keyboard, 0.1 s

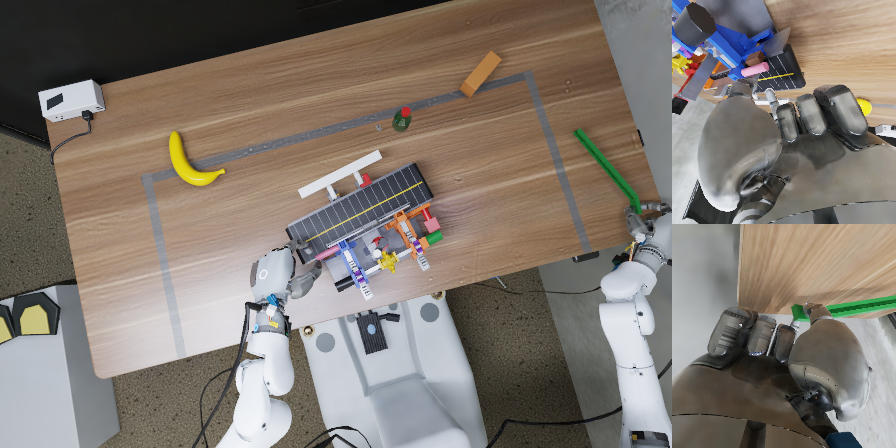R 725 1078 160, -3 86 51, -99 2 -10, 7, tips -56 -156 226, -55 -169 225, -28 -145 132, -7 -147 129, 13 -153 122. L -45 978 35, 46 87 16, -58 16 80, 20, tips -65 152 216, -65 180 218, -33 152 123, -12 154 120, 8 159 113. Camera 1133, 0 99 11, 100 0 0

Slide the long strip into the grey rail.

R> a1 r3 w1 x7 L> z2
